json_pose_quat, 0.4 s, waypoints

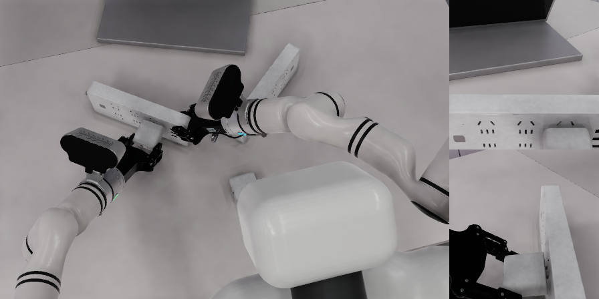R 461 70 75, 44 60 -67, 81 -59 1, 28. L 446 148 49, 65 -48 -59, -59 -81 1, 47. Camera -40 108 1031, 41 -10 -91, -24 -97 0
{"right": {"position": [0.461, 0.070, 0.075], "rotation": [0.181, -0.813, -0.415, -0.366], "gripper": 0.028}, "left": {"position": [0.446, 0.148, 0.049], "rotation": [0.145, 0.847, -0.273, 0.432], "gripper": 0.047}}

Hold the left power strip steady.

{"right": {"position": [0.461, 0.071, 0.075], "rotation": [0.185, -0.813, -0.418, -0.361], "gripper": 0.014}, "left": {"position": [0.446, 0.149, 0.048], "rotation": [0.147, 0.848, -0.271, 0.431], "gripper": 0.063}}
